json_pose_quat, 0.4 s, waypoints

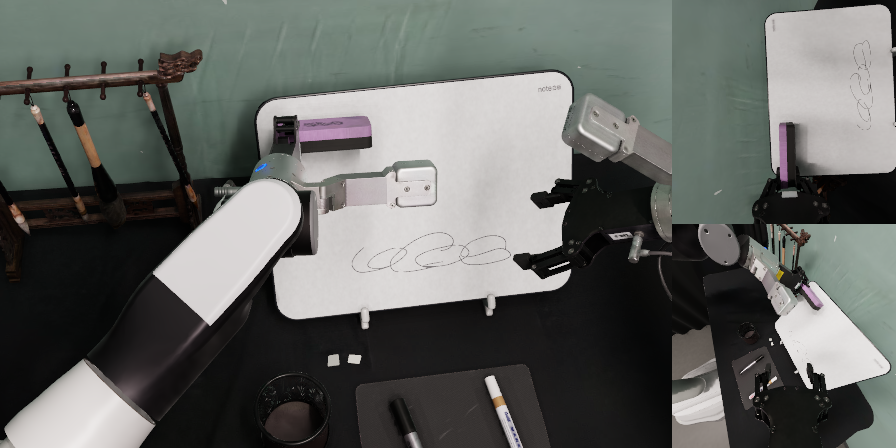R 535 -181 330, 29 66 -69, 93 -37 4, 66. L 702 67 263, 80 -7 -60, -60 -3 -80, 25. Camera 88 37 1096, 51 -2 -86, -3 -100 0
{"right": {"position": [0.535, -0.181, 0.330], "rotation": [0.207, -0.756, -0.523, -0.336], "gripper": 0.066}, "left": {"position": [0.702, 0.067, 0.263], "rotation": [0.288, -0.630, 0.635, -0.342], "gripper": 0.025}}

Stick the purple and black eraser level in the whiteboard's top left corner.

{"right": {"position": [0.536, -0.184, 0.330], "rotation": [0.203, -0.757, -0.523, -0.335]}, "left": {"position": [0.712, 0.068, 0.258], "rotation": [0.274, -0.650, 0.627, -0.330], "gripper": 0.000}}
